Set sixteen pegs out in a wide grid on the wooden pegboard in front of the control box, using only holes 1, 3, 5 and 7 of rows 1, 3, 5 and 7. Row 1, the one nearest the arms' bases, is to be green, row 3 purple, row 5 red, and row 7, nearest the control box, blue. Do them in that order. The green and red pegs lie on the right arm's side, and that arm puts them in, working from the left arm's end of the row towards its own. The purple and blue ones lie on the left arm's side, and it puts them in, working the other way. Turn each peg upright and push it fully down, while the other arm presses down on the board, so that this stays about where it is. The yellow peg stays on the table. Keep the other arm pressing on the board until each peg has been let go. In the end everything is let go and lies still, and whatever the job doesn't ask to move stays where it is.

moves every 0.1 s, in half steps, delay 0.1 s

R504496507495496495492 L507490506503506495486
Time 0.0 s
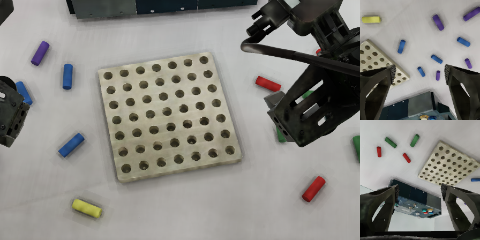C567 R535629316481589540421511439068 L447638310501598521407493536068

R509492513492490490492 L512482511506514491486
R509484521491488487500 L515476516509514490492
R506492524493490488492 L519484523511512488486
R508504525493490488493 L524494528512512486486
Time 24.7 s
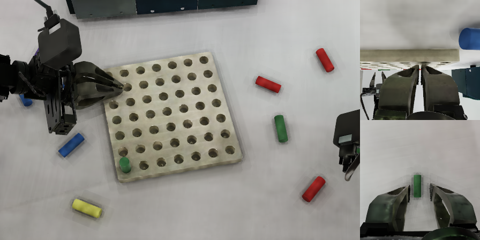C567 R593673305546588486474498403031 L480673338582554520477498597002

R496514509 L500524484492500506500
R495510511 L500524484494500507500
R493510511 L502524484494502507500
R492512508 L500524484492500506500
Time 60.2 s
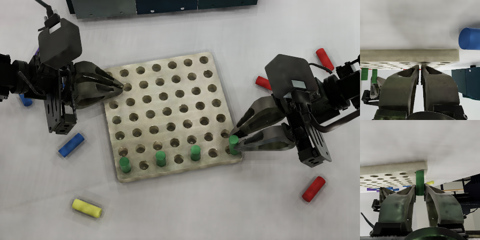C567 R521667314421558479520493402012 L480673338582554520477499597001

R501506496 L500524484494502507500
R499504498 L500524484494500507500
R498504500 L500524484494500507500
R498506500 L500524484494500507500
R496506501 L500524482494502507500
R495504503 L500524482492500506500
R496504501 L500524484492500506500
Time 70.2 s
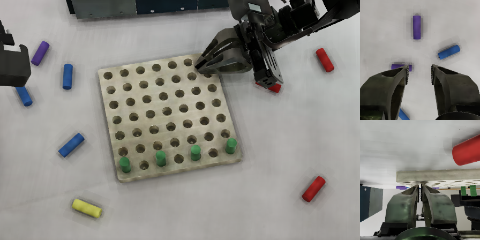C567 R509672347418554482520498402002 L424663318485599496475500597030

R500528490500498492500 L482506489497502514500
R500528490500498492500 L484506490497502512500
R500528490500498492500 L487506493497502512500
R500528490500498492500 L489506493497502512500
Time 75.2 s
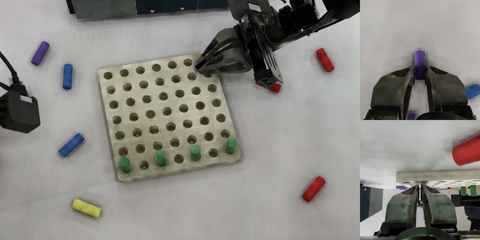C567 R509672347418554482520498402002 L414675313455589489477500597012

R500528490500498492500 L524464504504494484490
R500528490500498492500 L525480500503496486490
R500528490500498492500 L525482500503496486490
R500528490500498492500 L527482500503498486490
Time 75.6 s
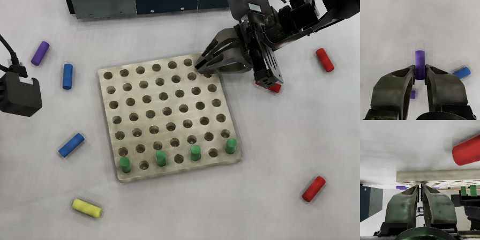C567 R509672347418554482520498402002 L419669314464593491476500597012

R500528490500498492500 L529482501501498486490
R500528490500498492500 L530482503501498488490
R500528490500498492500 L522488501502500492490
R500528490500498492500 L526490504502500490490
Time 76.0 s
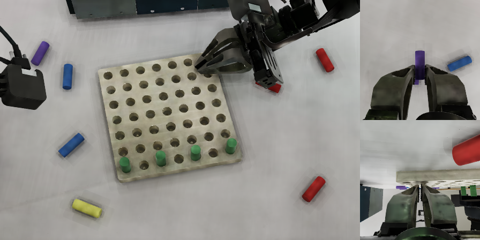C567 R509672347418554482520498402002 L423667314471595492475501597012

R500528490500498492500 L529490507503500488490
R500528490500498492500 L534490506503500486490
R500528490500498492500 L535488509505500487490
R500528490500498492500 L537488509505500487490
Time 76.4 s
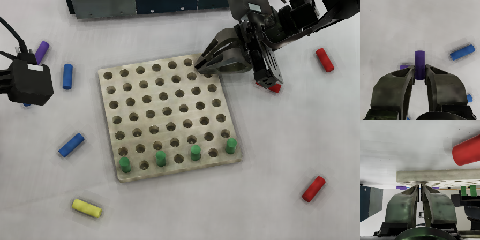C567 R509672347418554482520498402002 L428666314478597492475502597012

R500528490500498492500 L537488507503500486490
R500528490500498492500 L535490509503500486490
R500528490500498492500 L527492509502500490490
R500528490500498492500 L526490511504500491490
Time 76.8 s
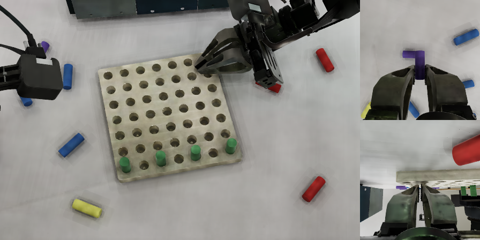C567 R509672347418554482520498402002 L434664314485599493475502597012

R500528490500498492500 L532490512505500489490
R500528490500498492500 L535490515505500487490
R500528490500498492500 L537490515506500485490
R500528490500498492500 L537488515506500485490
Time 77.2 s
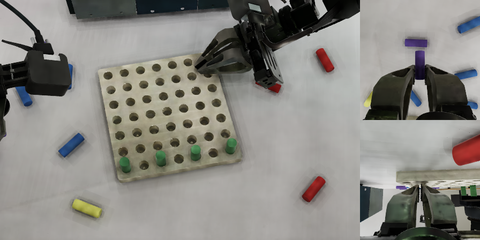C567 R509672347418554482520498402002 L439664314491599494474503597012

R500528490500498492500 L540488514506500485490
R500528490500498492500 L540488514505500487490
R500528490500498492500 L530490513504502491490
R500528490500498492500 L529492515505500489490
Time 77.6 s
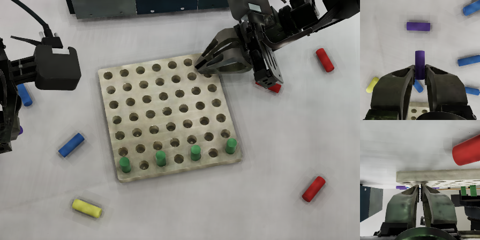C567 R509672347418554482520498402002 L445663315499600496474504597012

R500528490500498492500 L532492514505500487490
R500528490500498492500 L537490515507500487490
R500528490500498492500 L540490514505500487490
R500528490500498492500 L540492512506500485490
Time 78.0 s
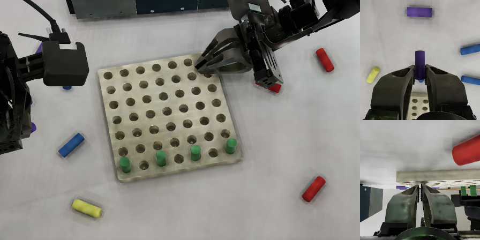C567 R509672347418554482520498402002 L450662316505600497474504597012

R500528490500498492500 L539490516506500485490
R500528490500498492500 L537490515506500485490
R500528490500498492500 L530492511505500489490
R500528490500498492500 L530492513505500489490
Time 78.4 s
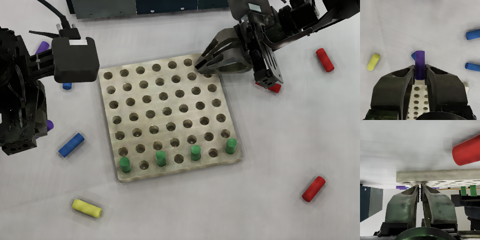C567 R509672347418554482520498402002 L456662316513599499475504597012

R500528490500498492500 L534492514505500489490
R500528490500498492500 L538492513505500487490
R500528490500498492500 L540492514506500485490
R500528490500498492500 L540492514505500487490
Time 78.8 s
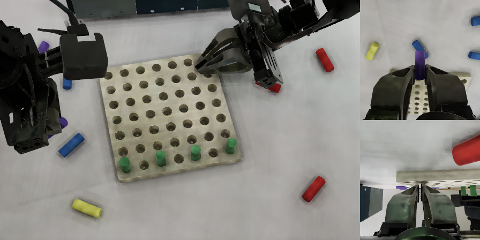C567 R509672347418554482520498402002 L461661317520598501475504597012

R500528490500498492500 L538494511503500486490
R500528490500498492500 L540494512503500486490
R500528490500498492500 L528496511503500488490
R500528490500498492500 L530496511505500489490
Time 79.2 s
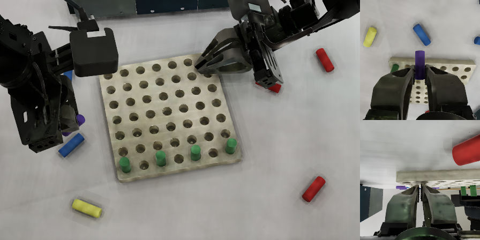C567 R509672347418554482520498402002 L467660318527596502475505597012

R500528490500498492500 L534498510503500488490
R500528490500498492500 L539498510503500486490
R500528490500498492500 L538498511503500486490
R500528490500498492500 L538496513503498486490
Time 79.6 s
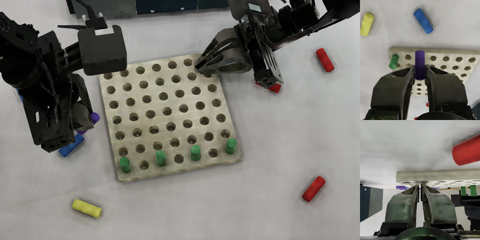C567 R509672347418554482520498402002 L472660319534594504476505597012

R500528490500498492500 L538498511503498486490
R500528490500498492500 L540496512503500486490
R500528490500498492500 L531498510503500488490
R500528490500498492500 L531498510503500488490
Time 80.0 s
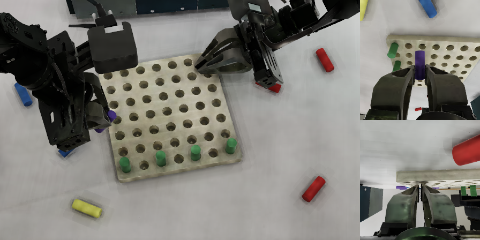C567 R509672347418554482520498402002 L478660319540591505476505597012

R500528490500498492500 L533498510503498488490
R500528490500498492500 L536498511503498486490
R500528490500498492500 L541498510503500486490
R500528490500498492500 L541498510503500486490
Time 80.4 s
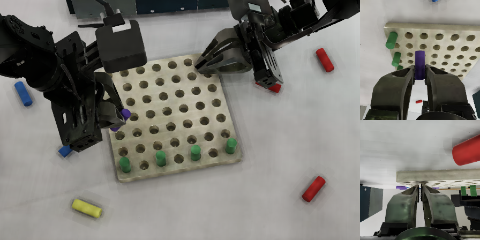C567 R509672347418554482520498402002 L483660320547588507476506597012

R500528490500498492500 L540498512503498486490
R500528490500498492500 L538498511503498486490
R500528490500498492500 L530496511503500488490
R500528490500498492500 L530498511503500488490
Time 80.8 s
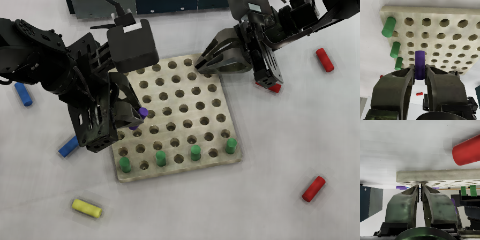C567 R509672347418554482520498402002 L489660321553585508476506597012

R500528490500498492500 L534498512505500487490
R500528490500498492500 L539498510503500486490
R500528490500498492500 L541498510503498486490
R500528490500498492500 L541496510503498486490
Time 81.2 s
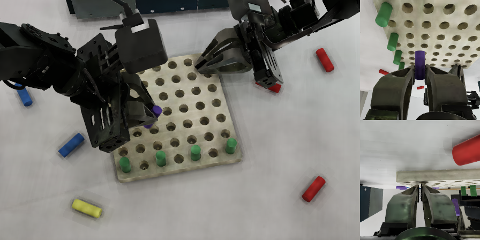C567 R509672347418554482520498402002 L494660322558581510476506597012

R500528490500498492500 L541498510504500484490
R500528490500498492500 L540498512502500484490
R500528490500498492500 L529498509501498488490
R500528490500498492500 L531496510503498488490
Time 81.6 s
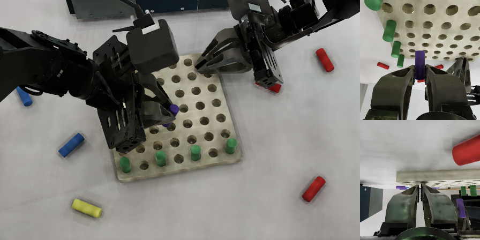C567 R509672347418554482520498402002 L500661322564576511476506597012

R500528490500498492500 L535498509503500486490
R500528490500498492500 L539500510503500486490
R500528490500498492500 L541500510504500484490
R500528490500498492500 L541502510504500484490
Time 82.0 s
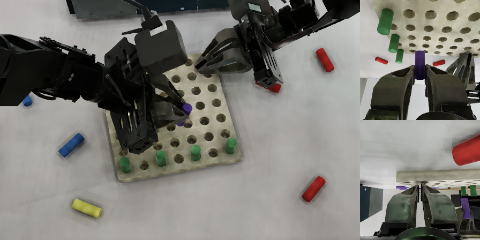C567 R509672347418554482520498402002 L505661323569572512476506597012

R500528490500498492500 L541500510502500484490
R500528490500498492500 L533498510501500486490
R500528490500498492500 L529498509503500488490
R500528490500498492500 L526502511505500489490
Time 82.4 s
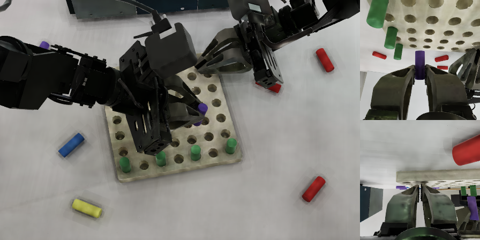C567 R509672347418554482520498402002 L510662324573567513476507597012

R500528490500498492500 L528504511503500488490
R500528490500498492500 L526502511503500488490
R500528490500498492500 L524500510503500488490
R500528490500498492500 L522500510504500491490
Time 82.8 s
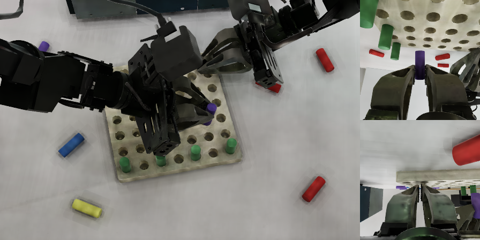C567 R509672347418554482520498402002 L513664325577563514476507597012

R500528490500498492500 L518502509504500493490
R500528490500498492500 L514504510502502492490
R500528490500498492500 L510504509502502492490
R500528490500498492500 L510502511503500495490
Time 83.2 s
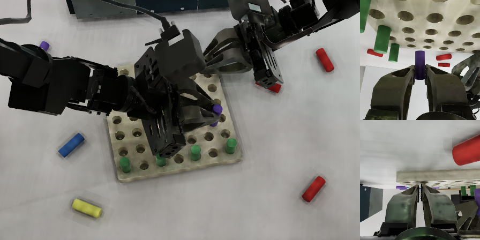C567 R509672347418554482520498402002 L516666325579560514477508597012

R500528490500498492500 L507502512503498495490
R500528490500498492500 L507502512503498495490
R500528490500498492500 L508504510
R500528490500498492500 L508502510
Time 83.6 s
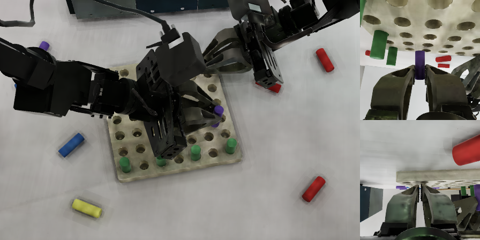C567 R509672347418554482520498402002 L516667326579559515476507597012

R500528490500498492500 L508502510
R500528490500498492500 L508500510
R500528490500498492500 L506502508
R500528490500498492500 L504506507
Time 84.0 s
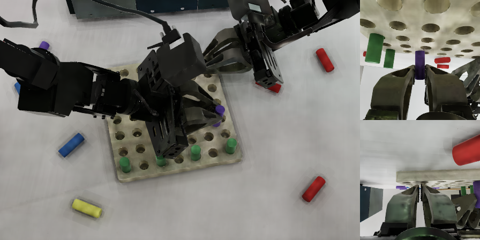C567 R509672347418554482520498402002 L517668326580559515476507597012

R500528490500498492500 L503508505
R500528490500498492500 L503508505
R500528490500498492500 L501506504
R500528490500498492500 L500508502
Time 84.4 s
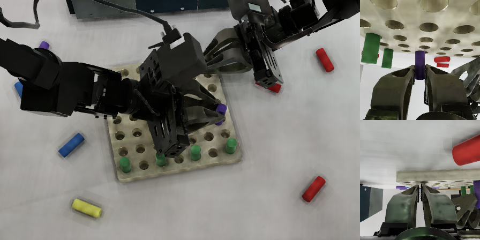C567 R509672347418554482520498402002 L517668327581557516476507597012

R500528490500498492500 L500506502
R500528490500498492500 L500506502
R500528490500498492500 L500508502
R500528490500498492500 L500508502
R500528490500498492500 L498506500
R500528490500498492500 L499506504
R500528490500498492500 L500506508
R500528490500498492500 L500504510
R500528490500498492500 L500506510
R500528490500498492500 L499504514
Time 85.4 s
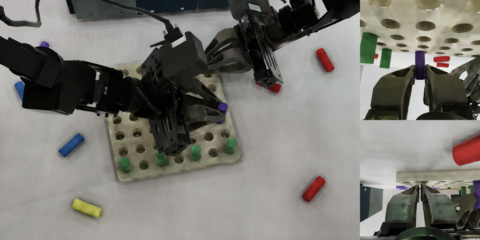C567 R509672347418554482520498402002 L518669328581557515477507597012

R500528490500498492500 L502504511
R500528490500498492500 L502504509
R500528490500498492500 L503504505
R500528490500498492500 L503506505
